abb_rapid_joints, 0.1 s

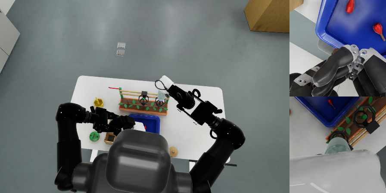R joints 88 -39 22 92 -109 47 0, 466 -114 297, -1 1 -100, 72 69 0, 49, tips -37 123 192, -35 193 197, -41 131 146, -61 134 136, -82 139 129. L joints -89 17 14 -104 74 -23 16, 226 15 109, -62 3 -79, 41 -84 -35, 29, tips 52 110 186, 56 176 197, 56 125 144, 76 130 135, 97 134 126. Camera -5 -34 1180, 44 2 -90, 8 -100 2
T_ROB_R: MoveAbsJ [87.8,-38.7,21.8,91.6,-109.4,47.2,0.1], vmax, fine, tool0;
T_ROB_R: g_MoveTo 49.0;
T_ROB_R: Set_thumb [-36.8,122.9,192.2];
T_ROB_R: Set_index [-34.5,192.6,196.6];
T_ROB_R: Set_middle [-41.3,130.6,145.7];
T_ROB_R: Set_ring [-61.4,133.7,136.2];
T_ROB_R: Set_little [-82.3,139.4,128.5];
T_ROB_L: MoveAbsJ [-88.7,17.4,13.8,-103.7,73.7,-23.4,16.1], vmax, fine, tool0;
T_ROB_L: g_MoveTo 29.0;
T_ROB_L: Set_thumb [52.2,110.4,185.6];
T_ROB_L: Set_index [56.0,175.7,196.5];
T_ROB_L: Set_middle [55.8,124.6,143.6];
T_ROB_L: Set_ring [76.4,129.7,134.6];
T_ROB_L: Set_little [96.7,133.7,125.5];

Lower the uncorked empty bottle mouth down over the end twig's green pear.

T_ROB_R: MoveAbsJ [88.0,-38.6,21.8,91.5,-109.6,47.0,-0.1], vmax, fine, tool0;
T_ROB_R: g_MoveTo 0.0;
T_ROB_R: Set_index [-34.6,192.1,196.7];
T_ROB_L: MoveAbsJ [-84.7,5.8,16.2,-95.3,69.8,-25.9,20.6], vmax, fine, tool0;
T_ROB_L: g_MoveTo 0.0;
T_ROB_L: Set_thumb [52.2,110.3,185.6];
T_ROB_L: Set_index [56.0,175.3,196.5];
